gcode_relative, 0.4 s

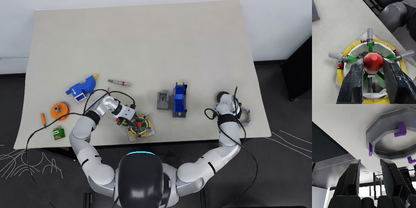R 260 -397 65, -21 -45 -87, 91 -41 -1, 25. L 255 49 58, -36 -68 -64, -88 48 -2, 21. Camera -10 -36 1051, 34 0 -94, -1 -100 -1

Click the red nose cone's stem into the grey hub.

T1 G91 G1 X-1.0 Y-3.0 Z-5.3 A0.0 B-0.1 C-0.1 S26.4
T2 G91 G1 X1.2 Y-0.1 Z5.0 A-0.5 B-0.7 C-1.1 S34.6
